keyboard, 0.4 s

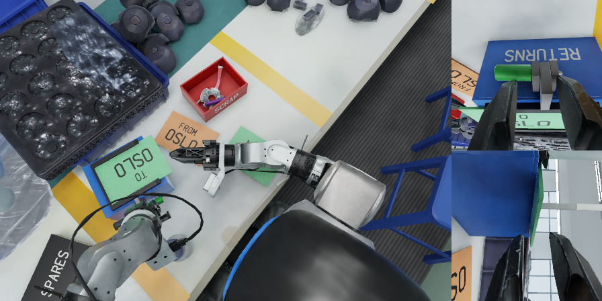R -111 599 180, -100 -2 -1, 2 -100 -3, 19. L -164 598 64, -18 91 37, -88 2 -47, 29. Camera 690, 0 95 31, 100 0 0

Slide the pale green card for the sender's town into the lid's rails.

R> d2 r5 L> d2 r4 s1
